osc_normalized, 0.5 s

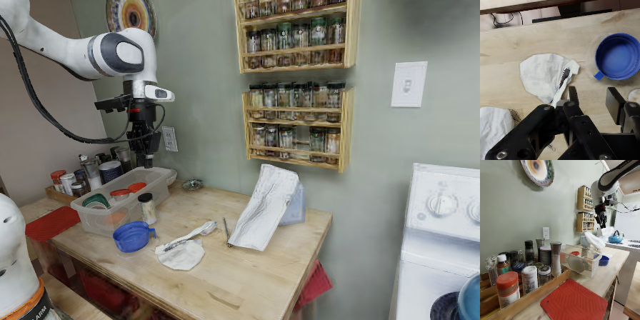R 369 21 271, -25 -6 -97, 12 99 -10, 35. Camera -72 -591 524, 78 52 -35, 52 -85 -8

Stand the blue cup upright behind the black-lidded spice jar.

[-0.068, 0.049, -0.343, 0.068, -0.108, 0.052, 0.19]
